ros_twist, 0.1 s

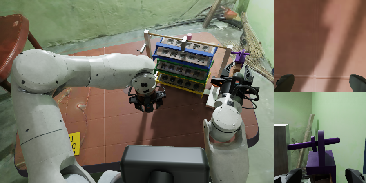R 477 -252 276, 94 -35 -5, -35 -94 0, 45. L 399 75 113, 0 1 -100, -20 98 1, 57. Camera -4 -11 851, 54 17 -82, 9 -99 -14

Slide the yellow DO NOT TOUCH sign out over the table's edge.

right_twist: {linear: {x: -0.021, y: 0.008, z: 0.001}, angular: {x: 0.00, y: 0.00, z: 0.00}}
right_gripper: {position: 0.046}
left_twist: {linear: {x: 0.000, y: 0.000, z: 0.000}, angular: {x: 0.00, y: 0.00, z: 0.00}}
left_gripper: {position: 0.056}
